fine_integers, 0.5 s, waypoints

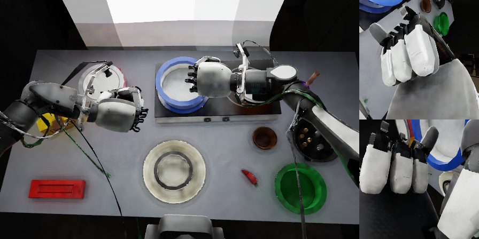R 559 -53 158, 16 22 -96, 5 -98 -21, 36, tips 44 103 67, 46 40 73, 26 75 5, 39 74 -10, 51 73 -28. L 470 154 202, 59 -11 -80, -41 -89 -18, 35, tips 18 -102 77, 19 -42 79, 18 -73 13, 35 -73 3, 51 -72 -7. Camera 150 -8 870, 36 4 -93, 2 -100 -4
55898,-5349,15814,-29135,-533,-2477,3623,4361,10273,6724,4648,4024,7347,2567,7459,493,3914,7418,-978,5145,7298,-2792,46961,15416,20153,-28596,7125,-9844,3478,1839,-10235,7749,1900,-4154,7857,1755,-7298,1327,3463,-7261,278,5125,-7167,-715

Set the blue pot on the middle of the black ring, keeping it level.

55890,-5338,15814,-29133,-538,-2475,4205,4362,10248,6721,4648,4107,7325,2567,7459,493,3913,7418,-978,5143,7298,-2793,55970,9060,15740,-34202,968,-6379,4217,1829,-10293,7759,1895,-4095,7873,1752,-7298,1323,3463,-7261,278,5125,-7167,-715
